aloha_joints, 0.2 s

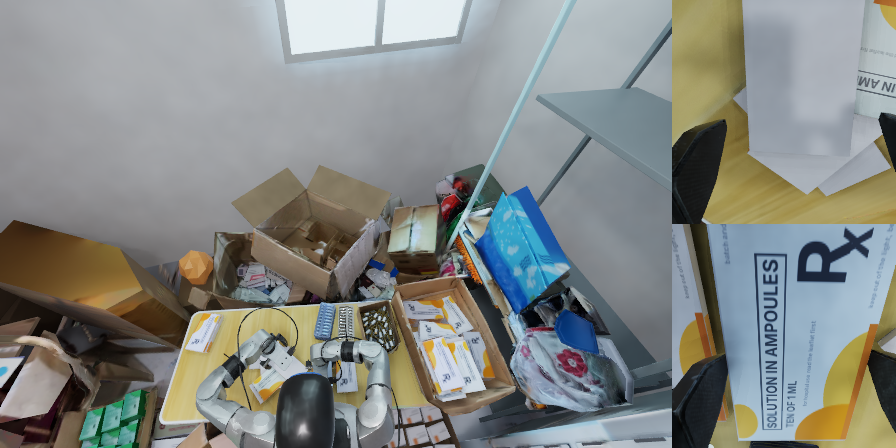R joints -70 -21 84 9 -28 -14 71, 217 4 27, -1 1 -100, 0 100 1, 75. L joints -57 69 -63 -7 9 -2 -75, 257 165 76, -1 -10 -100, -76 65 -6, 81. Camera -49 -63 1125, 67 -3 -74, -7 -100 -3
[-0.999, 1.212, -1.091, -0.124, 0.163, -0.043, -1.302, 0.98, -1.218, -0.363, 1.458, 0.158, -0.489, -0.241, 1.231, 0.92]

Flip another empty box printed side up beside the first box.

[-0.973, 1.183, -1.123, -0.089, 0.214, -0.043, -1.270, 1.00, -1.195, -0.336, 1.490, 0.202, -0.523, -0.248, 1.195, 0.79]
